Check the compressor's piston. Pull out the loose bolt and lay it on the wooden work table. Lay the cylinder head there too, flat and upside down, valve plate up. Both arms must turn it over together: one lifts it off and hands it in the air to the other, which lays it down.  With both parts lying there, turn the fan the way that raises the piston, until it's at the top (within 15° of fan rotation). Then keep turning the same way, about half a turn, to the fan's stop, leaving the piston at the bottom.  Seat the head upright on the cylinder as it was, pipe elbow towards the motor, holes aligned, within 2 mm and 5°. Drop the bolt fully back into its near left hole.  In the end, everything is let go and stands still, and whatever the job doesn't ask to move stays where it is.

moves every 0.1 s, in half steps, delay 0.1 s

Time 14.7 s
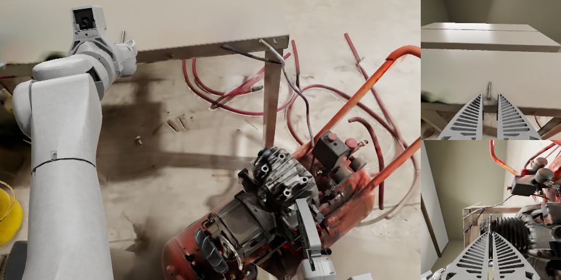C559 R531679316489502599500600498004e550616171 L439635392492557582599500510030e454577240

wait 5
R500498500 L501496496
R500494500 L501492494
R500490500 L505492483
R502484500 L506484476
R499460496 L510482469
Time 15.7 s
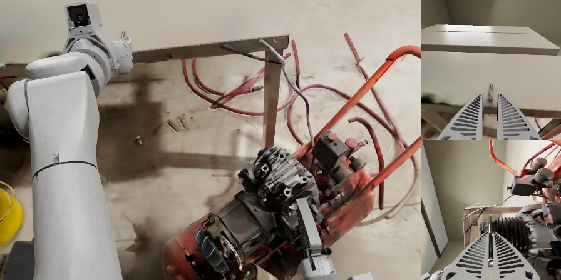C559 R531678316489503599500600497004e551617168 L438631391491556582599500511030e457580238

R497440495 L512482467
R496422491499496496496 L519488462501498494500
R498416490495492493496 L524492456502498487500
R498424490484482483496 L533500451501496484500
R492440491476474474496 L537502448502494481500
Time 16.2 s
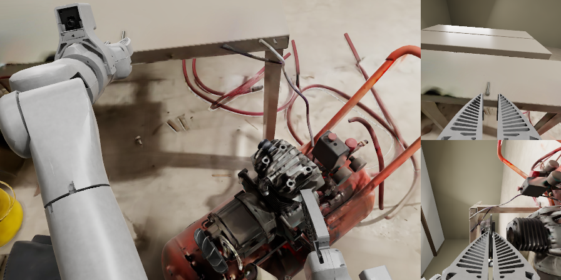C559 R531664316486510598504599491004e559623155 L441625383493555583599494512030e466589233

R493446493474466471496 L544508444504494477500e533548461
R491446496471462469496 L546512442503494473500e530546457
R499440504475460468496 L539516437501494475500
R497436507478456470496 L543512440501494473500
R499438506478456470496 L550510443503496473500
